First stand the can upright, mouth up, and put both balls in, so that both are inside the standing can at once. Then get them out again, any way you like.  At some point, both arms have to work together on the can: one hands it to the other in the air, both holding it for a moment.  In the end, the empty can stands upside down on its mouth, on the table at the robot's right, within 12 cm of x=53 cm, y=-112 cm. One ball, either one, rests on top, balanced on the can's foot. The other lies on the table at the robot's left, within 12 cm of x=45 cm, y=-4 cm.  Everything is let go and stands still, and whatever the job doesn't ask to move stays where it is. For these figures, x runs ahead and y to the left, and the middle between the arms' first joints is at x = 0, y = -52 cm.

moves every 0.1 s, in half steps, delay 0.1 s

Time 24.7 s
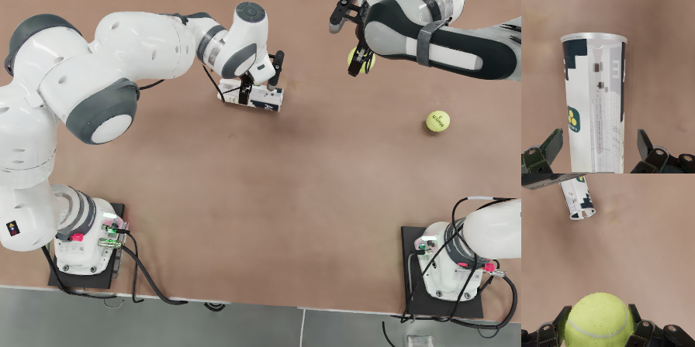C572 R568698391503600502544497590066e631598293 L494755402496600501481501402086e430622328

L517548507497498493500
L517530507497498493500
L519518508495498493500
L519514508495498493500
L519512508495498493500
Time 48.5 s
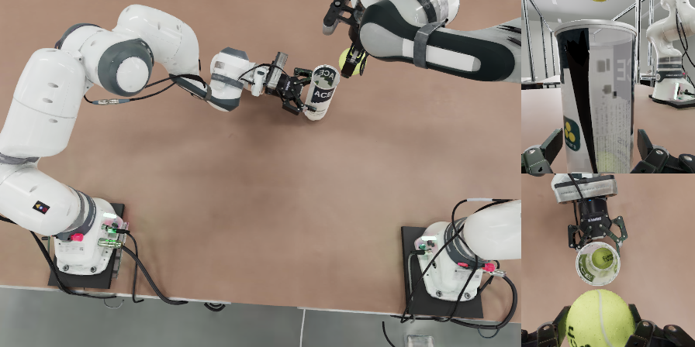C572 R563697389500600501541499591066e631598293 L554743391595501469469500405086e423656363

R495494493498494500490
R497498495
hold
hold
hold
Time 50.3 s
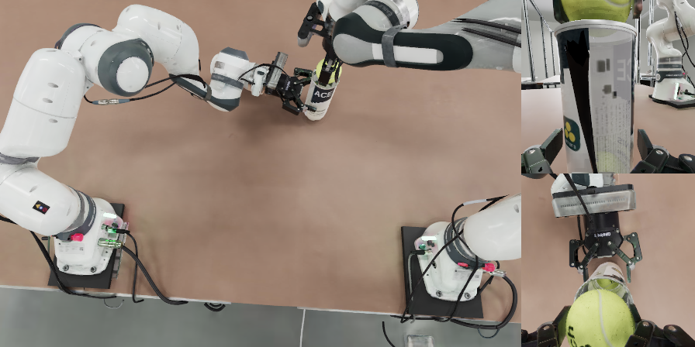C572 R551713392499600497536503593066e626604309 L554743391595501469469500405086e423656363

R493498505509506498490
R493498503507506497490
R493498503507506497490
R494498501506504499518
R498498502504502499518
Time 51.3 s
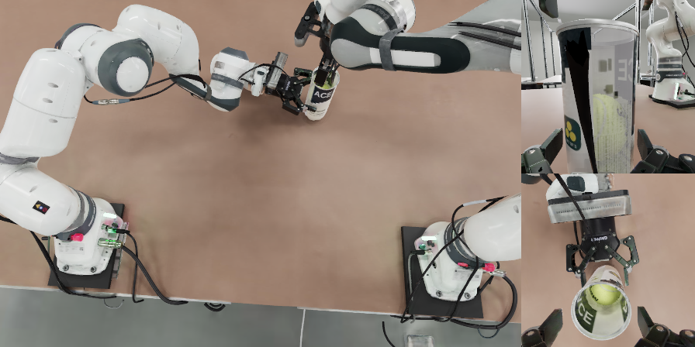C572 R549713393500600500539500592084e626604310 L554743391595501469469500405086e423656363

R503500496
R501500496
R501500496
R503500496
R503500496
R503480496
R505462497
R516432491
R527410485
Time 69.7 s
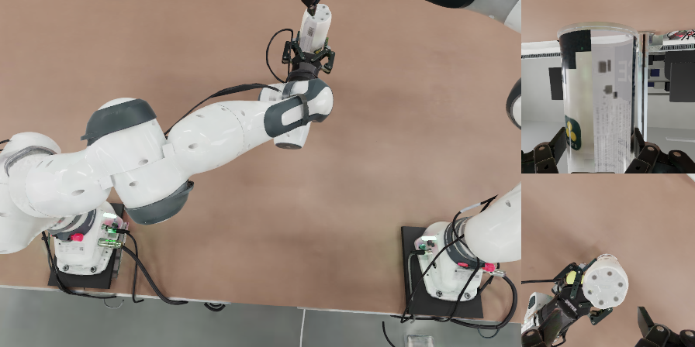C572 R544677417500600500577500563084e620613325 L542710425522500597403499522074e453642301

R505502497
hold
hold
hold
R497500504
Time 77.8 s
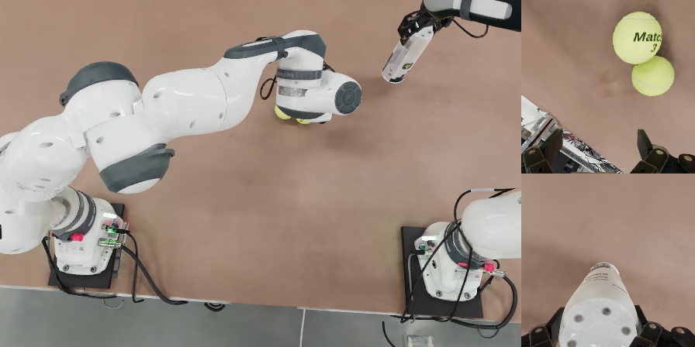C572 R617711420502600500596498528075e639602310 L530731401478576561436536432086e445633313

R580510474501508504490 L486510477472476487500
R582512475501510504490 L486512475470474484500
R569510476501508504490 L488508475474478487500
R574512475501508506490 L488510475474476487500
R578514474501508506490 L489510472472476485500
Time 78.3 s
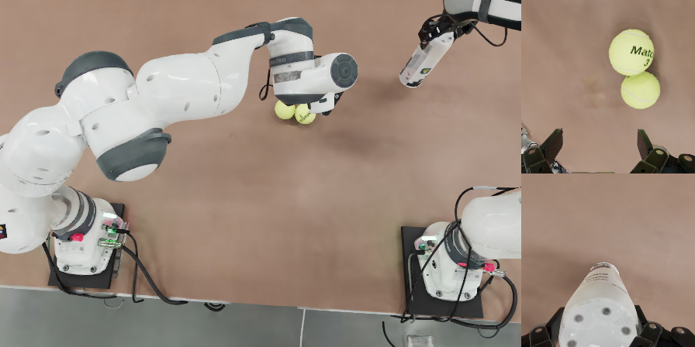C572 R633714418502600500598498520075e641601307 L528735399480587544451530418086e443632318

R569512476501508506490 L491510472474478487500e480490531
R571520477501508504490 L491510474472476485500e478488532
R567526478501506504490 L491510472472476485500
R561528479501506504490 L491508474474476485500
R552534481501504504490 L491510472475476483500
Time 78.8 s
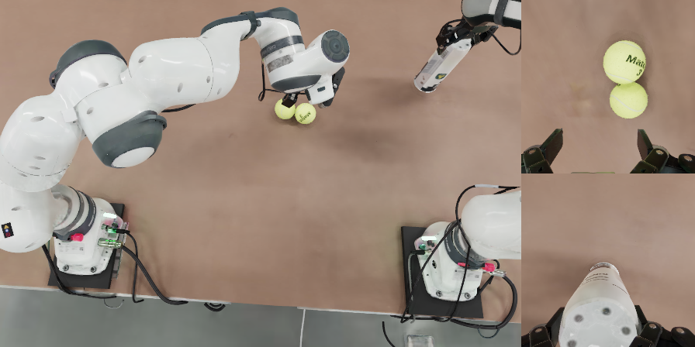C572 R647718415502600499599498514075e643601306 L527738397484595528466521408086e441631323

R539534485 L493510470477478483500
R528534489 L493510470478480486500
R522532492 L489508470480482488500
R515526497 L491504472485486491500
R513526498 L489504470485486491500
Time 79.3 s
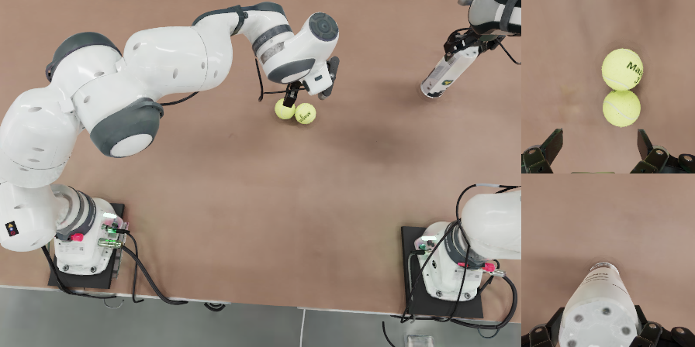C572 R652722413502600500599498512075e644601307 L527741396489598515477513403086e439631327

R512526500 L490504468482484488500
R512528500 L488506465480482488500
R513526498 L487506469482484488500
R511522498 L485506471482484488500
R508516499 L487506469480484488500
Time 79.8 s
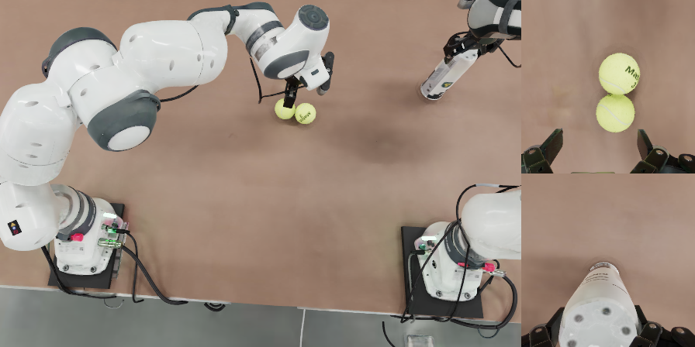C572 R653725413502600500599498512075e645601308 L526743395495600506487506401086e437630329

R508512499 L489502470485488491500
R506510499 L489498472489494494500
R506510499 L493494474492496497500
R502508498 L493492472494498499500
R500504500 L495492475
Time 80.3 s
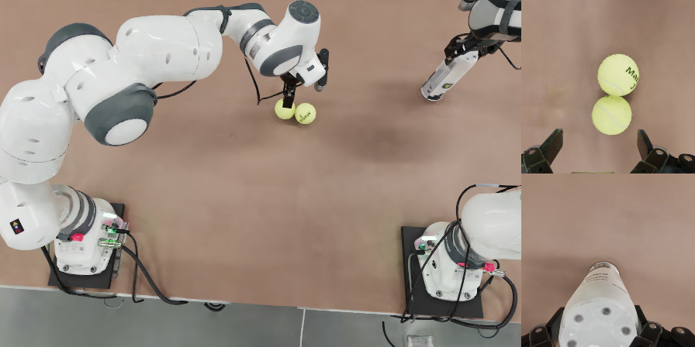C572 R655726413501600500599499513075e645601308 L526744394498600502491502400086e436629331

L493492474
L492494478
L493494484
L493496493
hold
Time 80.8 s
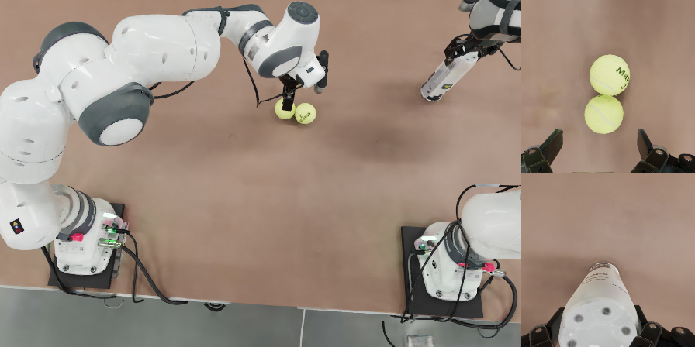C572 R654726413500600500599500513075e645601309 L525743391499600500491500400086e435628330

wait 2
L504504503
L504502501
L504502501
L504502503
L504502503
L504502503
L504502503
L504502503
L504502503
L504502503
L504502503
L504502503
L504502503
L504502503
hold
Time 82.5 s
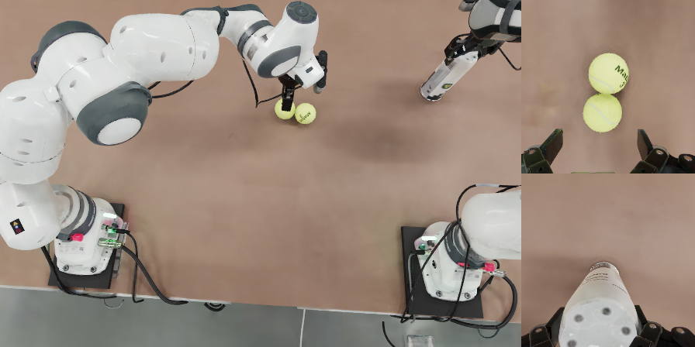C572 R654726413500600500599500513075e645601309 L525743391498600499492499400086e435627330

hold
hold
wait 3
R500502498 L498518500
R500506498 L500536500
R500508498 L502564500
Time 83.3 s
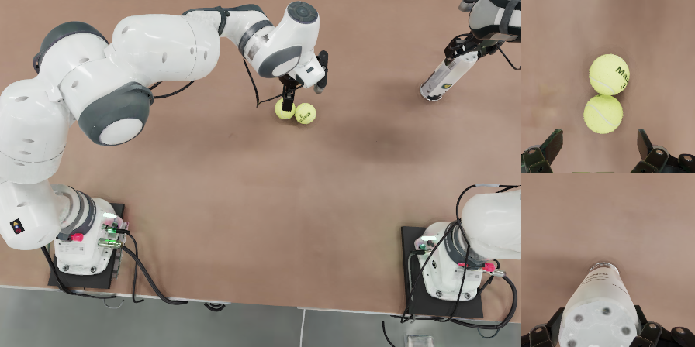C572 R654726413500600500599500513075e645601309 L525744391498600499492499400086e436629331

R500510498 L506586501
R500510498 L511574504
R500510498 L512574502
R500510498 L512570502
R500510498 L510558500501500494500
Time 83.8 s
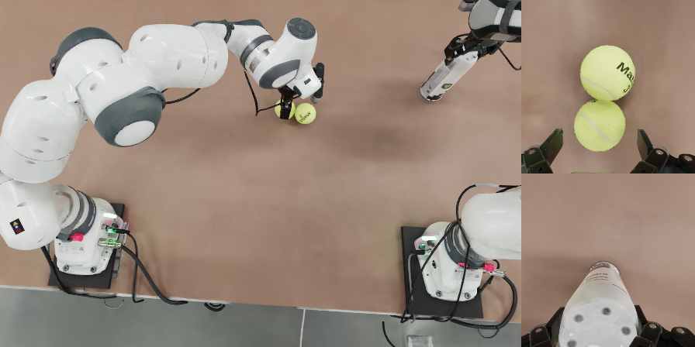C572 R654726413500600500599500513075e645601309 L524757390496600499492499400086e439634332

R500510498 L508550499501500494500
R500510500 L508530501501500494500
R500508502 L508514501
R499506504 L509502504
R499504504 L509498504
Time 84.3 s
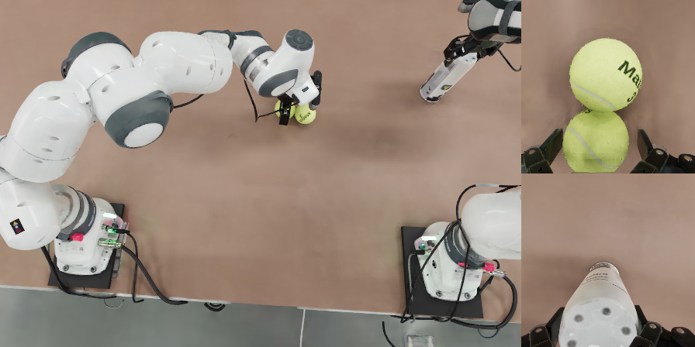C572 R654727412500600500599500513075e645602309 L524765390496600499492499400086e441638333

R500504502 L508498503
R500504502 L508500501
R500504502502502500514 L504500501501500496460
R500504502502502500509 L502502498500500498460
R500504502502502500509 L498502498500502498460
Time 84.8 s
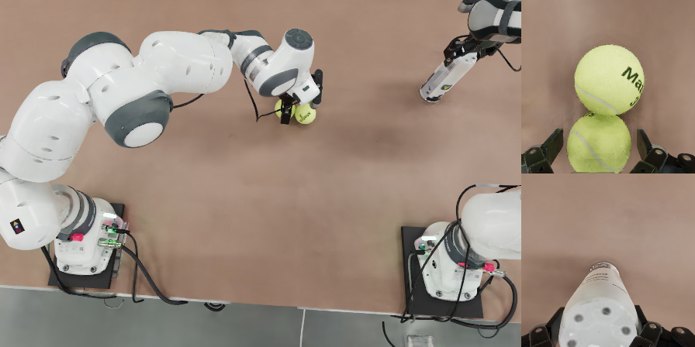C572 R654727413500600500599500513078e645602309 L525764391498600500492499400070e441638334

R500502500500502500506 L496502497500502500460
L496502497500502500460
R500494498 L496502497500502500460
R500494500 L496502497500502500460
R500494500 L496502497
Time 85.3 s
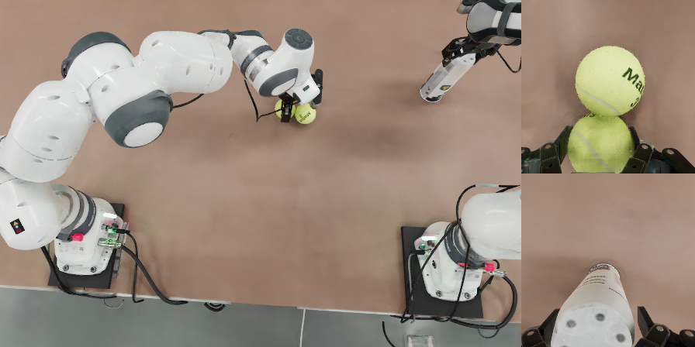C572 R654728413500600500599500513084e646602310 L525764391498600500492499400066e441638334

R500494500 L496502497
R500494500 L496502497
R500494500 L496502497
R500478498500498500500 L490480498500496500490
R500464498 L486456499500490500490
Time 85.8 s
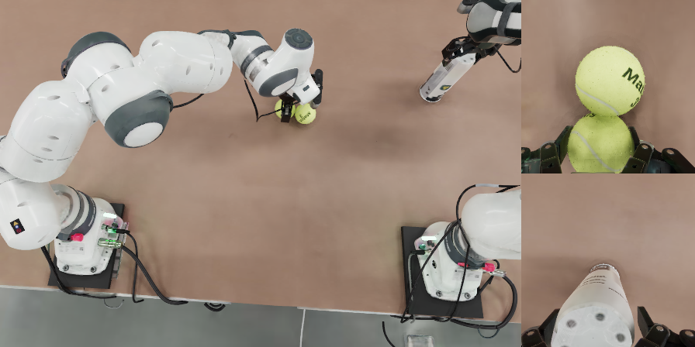C572 R654728413500600501599500512084e645601309 L525764391498600500492499400066e440637333

R501436496498494500500 L469420504500478500490
R501414494498492500500 L451388509500468500490
R485394491500486500500 L412376516500458502490
R472382487500482500500 L377378516499452504490
R472414485500484502500 L391410506497464506490
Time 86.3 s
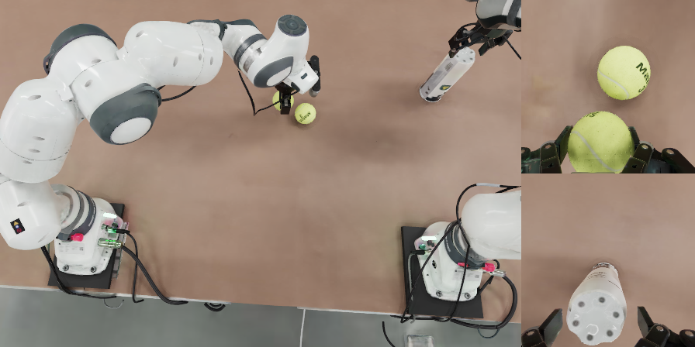C572 R653714414501600500599499515084e644600304 L520751395501600501509500400066e435629332

R455450481500484502500 L390442500497468506490
R441484477500486502500 L397468497497472506490
R427504474498484502500 L394482503497470506490
R442510475498488500500 L418484503500476502490e455460492
R440510471498490500500 L417482509500476502490e452460493
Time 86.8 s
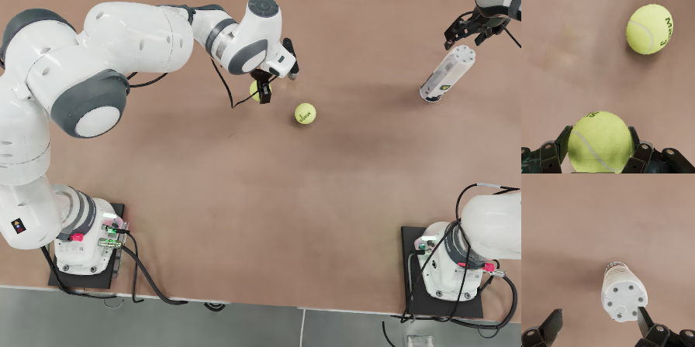C572 R643707412500600500598500521084e642599299 L503746397499600499524499403066e426619330

R439506468500492500500 L413480510500474500490
R429506466500492500500 L404478513502472500490
R444504471502494498500 L421478508502478500490
R442506471502494498500 L417478507502478502490
R440510473502494498500 L413476508502476502490
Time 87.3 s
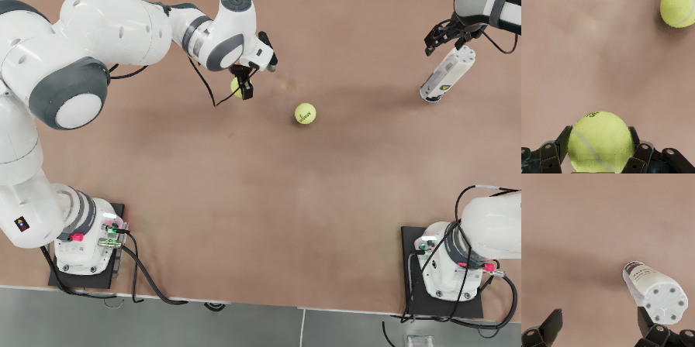C572 R630709409499600499596501527084e640598298 L489747400499600499536499407066e420615330

R432514473502492498500 L404478513502472502490
R445514478504494499500 L421478510502478500490
R443516477504494501500 L419478509502476500490
R441520477504494501500 L417478511502474500490
R433524475504494501500 L408480513500472500490
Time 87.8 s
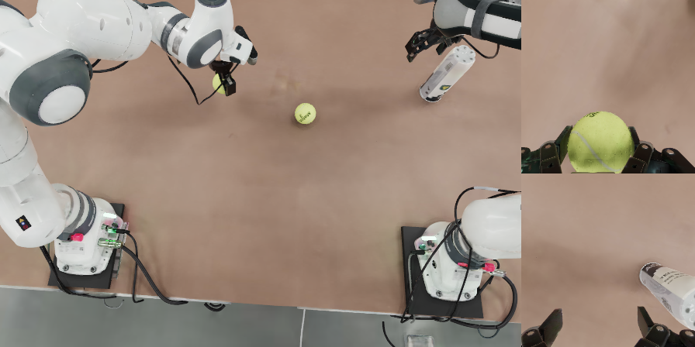C572 R618711405500600499595501531084e638598296 L474746403499600499548500412066e414611329

R449520480 L425480509500478500490
R445524480502494498500 L421478510500476498490
R442528481502494498500 L419478509500474498490
R434534482502492498500 L410478512500472498490
R448532486502494500500 L428478507500478500490
